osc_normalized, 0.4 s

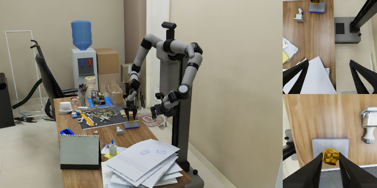R 373 138 57, 3 25 -97, 100 -7 1, 35. L 292 461 207, 1 -57 -82, -100 1 -1, 89. Base. Camera 842 1713 847, -31 -89 -34, -95 33 0

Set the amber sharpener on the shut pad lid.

[-0.002, -0.007, -0.029, -0.008, 0.006, -0.004, 1.00, 0.000, 0.000, 0.000, 0.000, 0.000, 0.000, -1.00, 0.000, 0.000, 0.000]
